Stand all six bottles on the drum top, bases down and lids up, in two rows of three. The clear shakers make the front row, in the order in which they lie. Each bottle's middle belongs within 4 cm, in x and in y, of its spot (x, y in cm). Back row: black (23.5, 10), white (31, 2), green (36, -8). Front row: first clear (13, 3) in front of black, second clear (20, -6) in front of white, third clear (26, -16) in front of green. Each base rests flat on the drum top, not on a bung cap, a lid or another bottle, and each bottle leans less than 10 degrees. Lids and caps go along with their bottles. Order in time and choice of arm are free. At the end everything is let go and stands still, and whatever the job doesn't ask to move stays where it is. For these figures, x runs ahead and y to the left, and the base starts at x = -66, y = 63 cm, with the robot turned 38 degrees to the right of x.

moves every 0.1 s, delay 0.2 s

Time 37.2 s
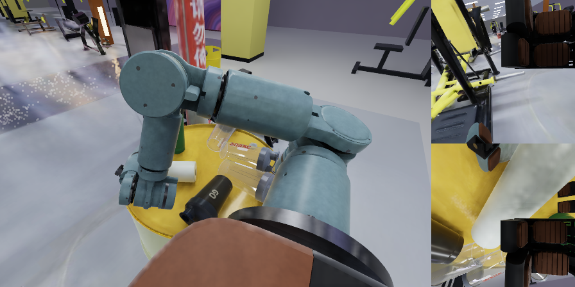C537 R449623375557582496492501400089e479528332 L374677197412546511517509598147e438631144 E439538

R500500500500500500460e501502507
R500500500500500500460e501502508
R501500500499500500460
R500500500500500500460
R501495500501502502490e501498501
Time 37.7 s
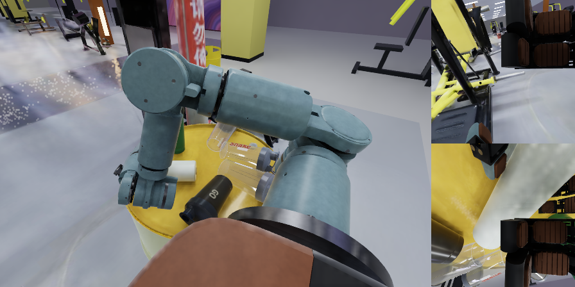C537 R448623374557582496492500400068e479528333 L374677197412546511517509598147e438631144 E439538

R505482500501507505490e506487498
R510467500501513509490e512476494
R514457498502516512490e517469490
R518453496502518513490e521467487
R521455493502518513490e523468486
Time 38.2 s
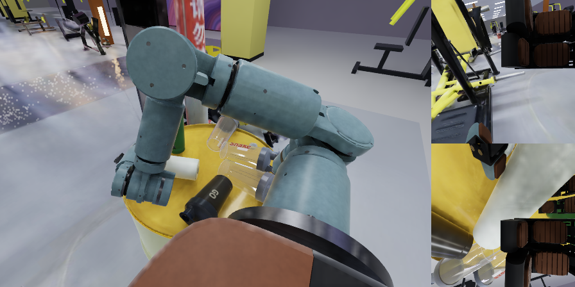C537 R452613374547588489477500403068e483522331 L374677197412546511517509598147e438631144 E439538

R522460491502515511490e523473487
R519469492502512508490e519479489
R511481495501507505490e512488493
R503493498e505495499
hold
